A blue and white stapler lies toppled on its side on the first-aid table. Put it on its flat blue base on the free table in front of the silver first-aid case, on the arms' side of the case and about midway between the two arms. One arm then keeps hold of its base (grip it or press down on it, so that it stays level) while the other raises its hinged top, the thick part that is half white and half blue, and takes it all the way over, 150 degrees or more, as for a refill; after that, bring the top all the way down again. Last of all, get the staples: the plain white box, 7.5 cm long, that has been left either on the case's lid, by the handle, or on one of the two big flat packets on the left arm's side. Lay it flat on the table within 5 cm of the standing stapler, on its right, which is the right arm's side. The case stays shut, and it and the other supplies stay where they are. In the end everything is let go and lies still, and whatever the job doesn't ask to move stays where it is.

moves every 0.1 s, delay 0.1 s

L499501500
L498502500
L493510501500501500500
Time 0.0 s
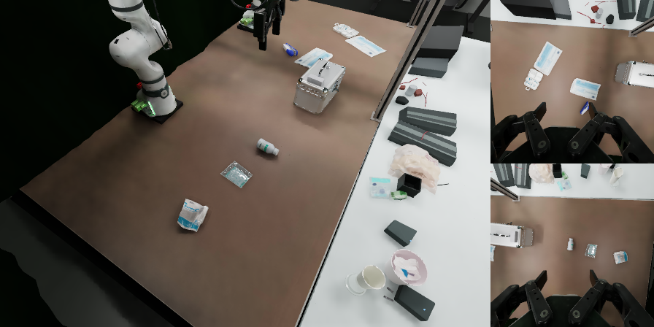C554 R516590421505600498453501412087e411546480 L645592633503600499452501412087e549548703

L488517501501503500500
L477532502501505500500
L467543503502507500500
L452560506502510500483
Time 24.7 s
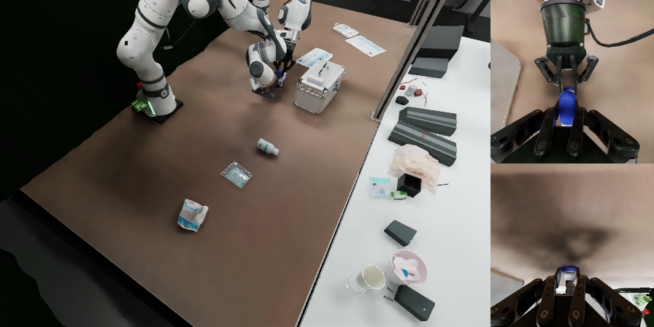C554 R544714547536569563414498550034e457576491 L547701552479590461416503553031e564573668

R499499498 L501488506480498515490
R499499497 L502490504481498515490
R500499496 L502491503481498516490
R500499496 L503491504482498515490
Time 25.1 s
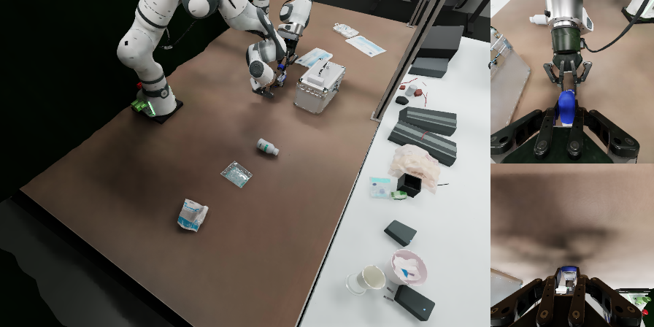C554 R544714548535569564413499550034e457576492 L549696556470578445415505553031e580577679

R500499496 L504491505483498515490
R500499496 L507491507486498513490
R500499496 L508492510488498512490
R500499496 L510493513492498510490
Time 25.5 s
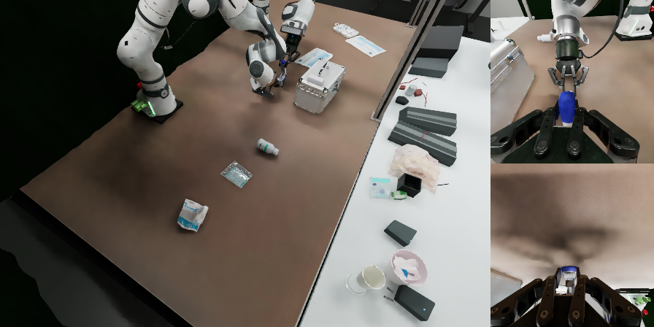C554 R544714548535569564413499550034e457576492 L551692561462564433415505553031e595589693

R500499496 L512494516494498509490
R500499496 L513497518497498507490
R500499496 L513499520498498506490
R500499496 L513503521500498505490
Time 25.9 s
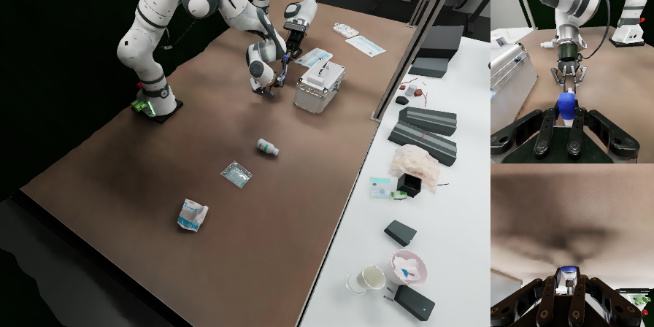C554 R544714548535569564413499550034e457576492 L555691566460559430415505553031e600595702

R500499496 L513505522501498505490
R500499496 L513509522501498505490
R500499496 L513512522501499505490
R500499496 L513516522501499505490
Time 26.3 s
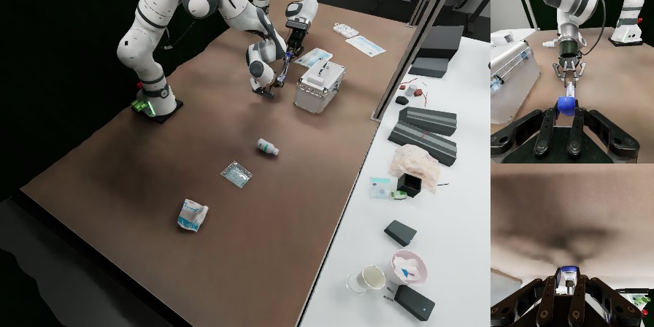C554 R544714548535569564413499549034e457576492 L558692573461558429415506552032e602596710

R500499496 L514520522502499505490
R500500495 L514525521502499504490
R500500495 L513527520502499504490
R500500495 L513530518502499505490
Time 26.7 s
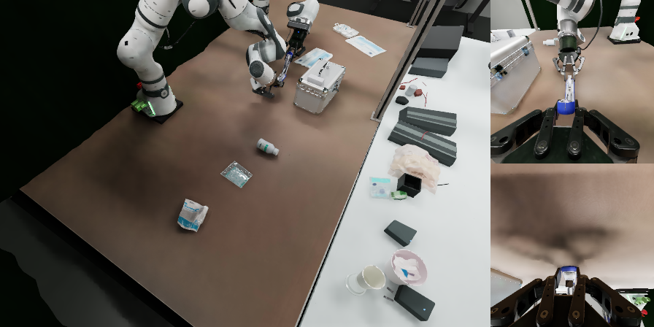C554 R544714548535569564413499549034e457576492 L561695578460557429415506552032e604599716

R500500495 L513533516503498505490
R500499495 L513536513503498505490
R500499495 L513538511503498505490
R500499495 L512537507503498505490
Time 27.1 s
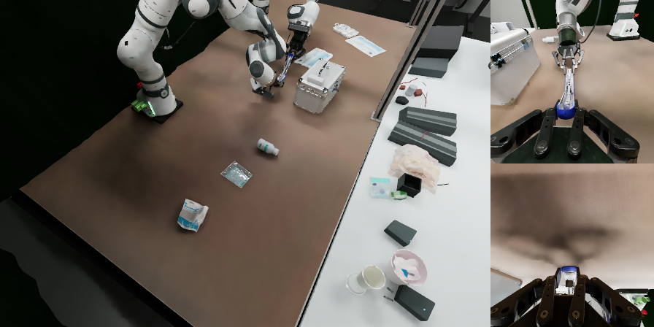C554 R543714548535569564413499549034e457576492 L563700582460557428415506553031e605604720

R500499495 L513536505503498505490
R500499495 L512532502504498505490
R500499495 L511530500504498504490
R500499496 L510526499504498504490
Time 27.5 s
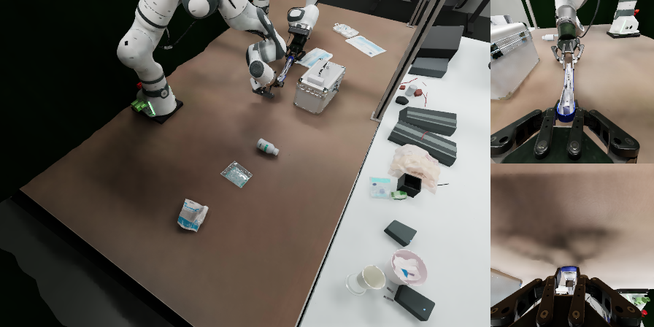C554 R543714548535569564413499549034e457576492 L564705584460556428415507553031e606608721

R500499496 L510524499504498504490
R500499496 L509523499504498504490
R500499496 L509522499504498504490
R500499496 L509522499504498504490
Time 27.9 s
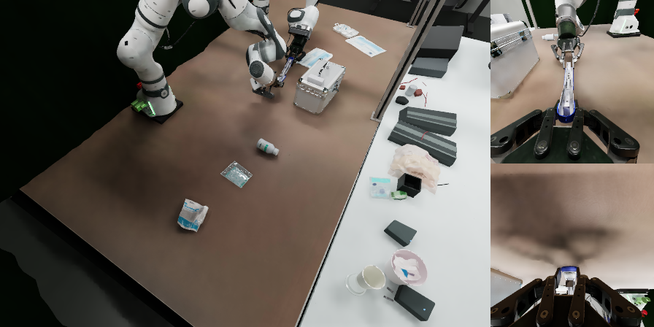C554 R544714548535569564413499549034e457576491 L565706584460556428415507553031e606609721

R500499496 L509522499504498504490
R500499497 L508520499504498504490
R500499497 L507515498504498503490
R500499497 L506509498503498502490
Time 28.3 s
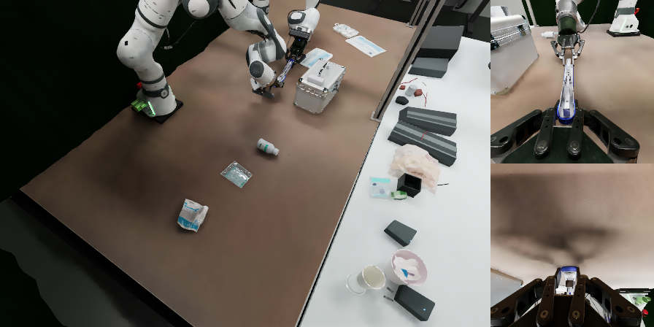C554 R544714547535569564413498550034e457576491 L565710584458556429415504553031e607612721

R500499498 L505505498503498501490
L505502499502498501490
L504499500
L503497500
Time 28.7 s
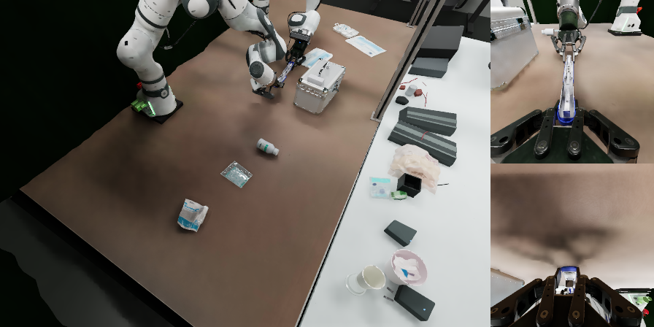C554 R544714547535569563414498550034e457576491 L566712584458557429415502553031e607614720

L503496501
L503496501
L503496501
L503496501
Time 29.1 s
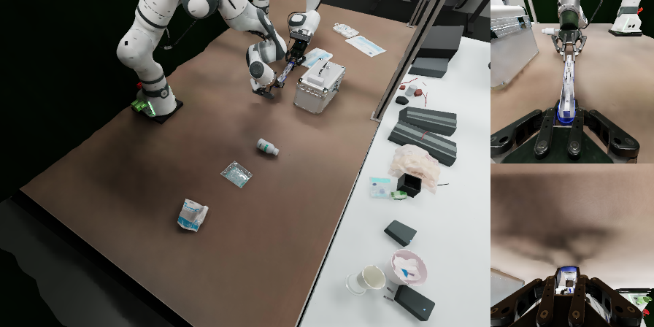C554 R544714547536569563414498550034e457576491 L566712584458557430415501552031e607614720

L503496501
L503496501
L503496501
L503498500
L502500499
L502499499501499498490
L502498499502499497490
L501496500505499496490
R498499501 L500494501508499494490
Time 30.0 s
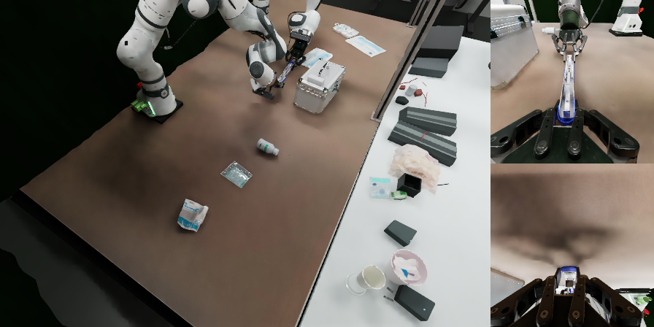C554 R544714546536569563414498550034e457576491 L566712584458558430414500552031e606612719

R498499501 L499491502511499492490
R498499502 L498489503514499490490
R498499503 L497486503517499487490
R498499503 L495485504519500486490
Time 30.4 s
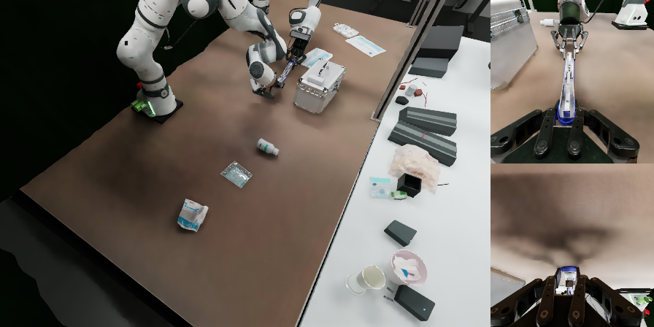C554 R544714546536569563414498551034e457576491 L566710583461566436414500552031e603600711

R498499503 L497484502521500485490
R498499504 L499483500522500484490
R498499504 L501483498522500484490
R498499504 L503484496522501485490
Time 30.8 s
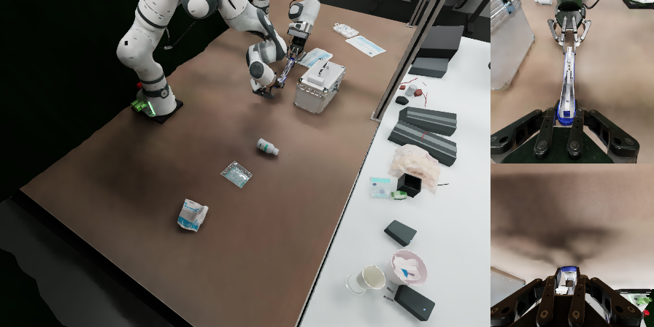C554 R544714546536569563413499550034e457576491 L566706582471581450414500551031e589578697

R498499504 L502484495521501485490
R498499504 L502485495521501485490
R498499504 L501486494520501486490
R498499504 L501487493519501487490
